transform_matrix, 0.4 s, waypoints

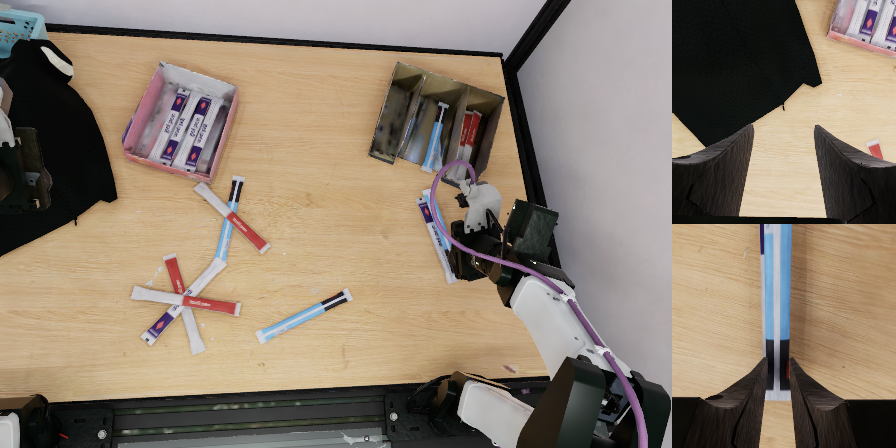R 267 -357 44, 59 12 -80, 23 -97 2, 16. L 327 305 207, 75 0 -66, -1 -100 0, 47. Camera 2 0 853, 37 -16 -92, -6 -99 15
right matrix: 0.776 0.232 0.587 0.267 0.201 -0.972 0.120 -0.357 0.598 0.025 -0.801 0.044; gripper: 0.016
left matrix: 0.659 -0.005 0.752 0.327 -0.003 -1.000 -0.004 0.305 0.752 0.000 -0.659 0.207; gripper: 0.047

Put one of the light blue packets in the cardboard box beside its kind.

right matrix: 0.765 0.232 0.600 0.269 0.201 -0.972 0.121 -0.357 0.612 0.028 -0.791 0.053; gripper: 0.000
left matrix: 0.657 -0.005 0.754 0.326 -0.005 -1.000 -0.003 0.306 0.754 -0.002 -0.657 0.207; gripper: 0.048
